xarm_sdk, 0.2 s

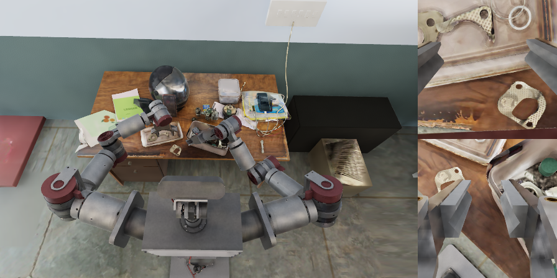R 455 54 122, 38 41 -83, 66 -75 -7, 28. L 520 211 48, 14 3 -99, 13 -99 -1, 73. Camera -179 -34 1234, 50 -1 -87, 1 -100 2
right.set_servo_cartesian([454.9, 54.0, 122.1, -175.3, -33.7, 38.9])
right.set_gripper_position(285)
left.set_servo_cartesian([520.1, 211.1, 48.3, -179.2, -8.4, 7.1])
left.set_gripper_position(752)

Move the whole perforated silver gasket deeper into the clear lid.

right.set_servo_cartesian([460.1, -8.3, 128.6, -176.5, -27.8, 25.5])
right.set_gripper_position(289)
left.set_servo_cartesian([482.7, 180.6, 49.2, -179.8, -5.9, -8.9])
left.set_gripper_position(753)
